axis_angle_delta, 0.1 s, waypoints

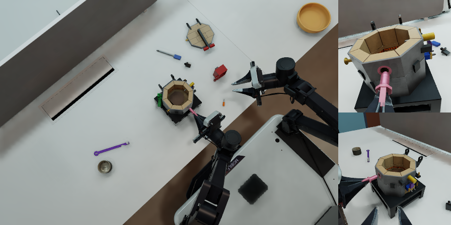R 271 -184 227, 59 77 -25, 79 -61 -1, 24. L 302 -17 131, 99 -2 -16, -6 -97 -25, 5. Camera 204 200 1200, 17 -13 -98, -69 -73 -2

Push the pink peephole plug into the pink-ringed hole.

right position: 0.0 0.0 -0.1; rotation: 0.05 0.38 -0.92 0.2; gripper: 2.6
left position: 0.0 0.0 -0.3; rotation: 0.63 0.77 -0.10 0.7; gripper: 0.0
